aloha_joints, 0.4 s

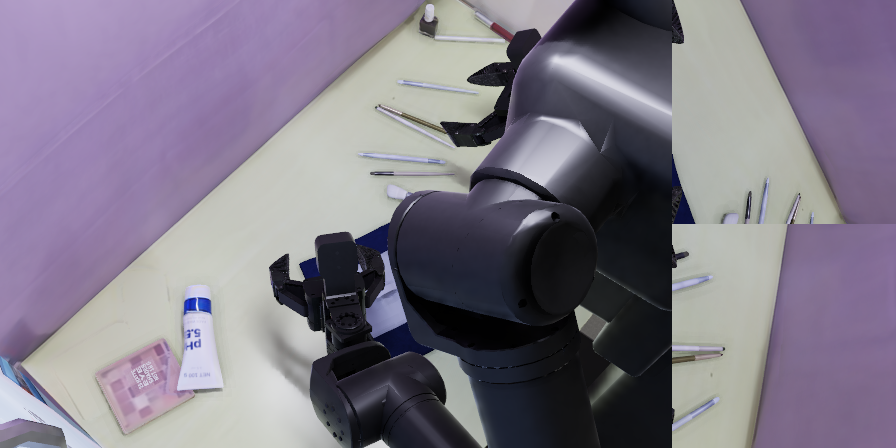R joints 47 -16 4 -117 -9 8 -3, 279 -221 124, 82 13 -56, 15 -99 0, 95. L joints 38 20 -10 -113 -7 6 -21, 279 99 118, 65 -55 -53, -66 -75 -4, 95. Camera -71 500 1220, 29 -36 -89, -78 -62 0
[0.666, 0.353, -0.167, -1.968, -0.114, 0.104, -0.362, 1.00, 0.819, -0.272, 0.076, -2.047, -0.165, 0.140, -0.047, 1.00]

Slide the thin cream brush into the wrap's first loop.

[0.422, 0.486, -0.316, -1.875, -0.381, 0.031, -0.767, 1.00, 0.819, -0.272, 0.076, -2.047, -0.165, 0.140, -0.047, 1.00]
